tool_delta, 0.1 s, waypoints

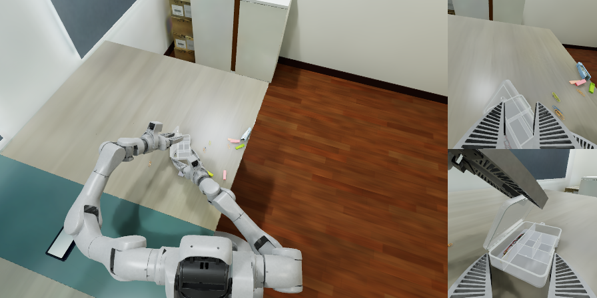R -189 1224 729, -50 38 78, 84 0 54, 100. L -213 1141 790, 47 63 62, 86 -19 -47, 49. Camera 1244, 2 85 53, 100 -2 0

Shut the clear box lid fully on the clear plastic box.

R499501500500500499496 L507520531498498508502
